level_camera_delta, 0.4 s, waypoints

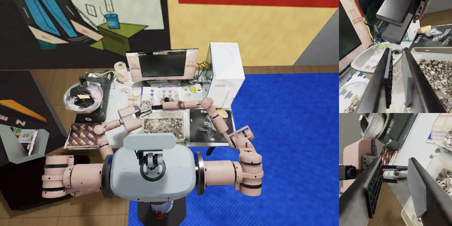R -80 1061 633, -92 38 14, 40 80 45, 26. L -116 1089 621, 85 19 49, 43 27 -86, 9. Camera 1278, 1 87 49, 100 -1 0

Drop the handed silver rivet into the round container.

R550462515500500500501 L500500500500500500491
